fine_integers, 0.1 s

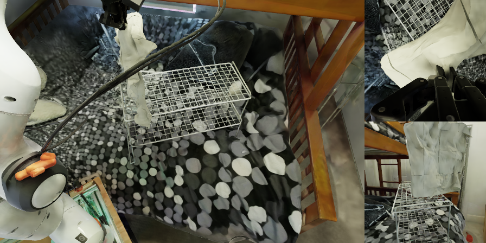R 381 257 778, 14 29 -95, -78 -56 -28, 9. Camera 203 -330 1146, 31 50 -81, 85 -53 0
38053,25714,77848,-25179,12653,81,948

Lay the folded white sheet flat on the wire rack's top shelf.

37296,28452,78185,-24993,13219,-152,4
